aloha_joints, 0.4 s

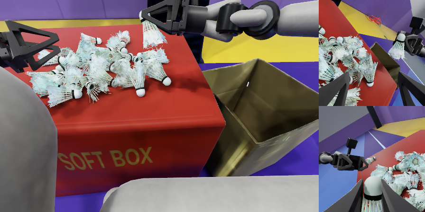R joints -86 50 -79 -106 112 0 -41, 476 79 630, 12 99 6, 88 -8 -47, 23. L joints -62 113 -65 -116 112 18 -60, 417 293 588, 59 -80 -9, -56 -48 67, 64. Torso joints 22. Base. Camera 61 59 750, 69 -2 -72, -2 -100 0
[-1.089, 1.971, -1.141, -2.024, 1.956, 0.317, -1.055, 0.71, -1.493, 0.874, -1.387, -1.846, 1.951, -0.003, -0.714, 0.25, 0.022, 0.000, 0.000, 0.000]

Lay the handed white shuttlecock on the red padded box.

[-1.041, 1.839, -1.253, -2.123, 2.005, 0.017, -1.202, 0.72, -1.407, 0.889, -1.389, -2.005, 2.062, -0.237, -0.660, 0.24, 0.022, 0.000, 0.000, 0.000]
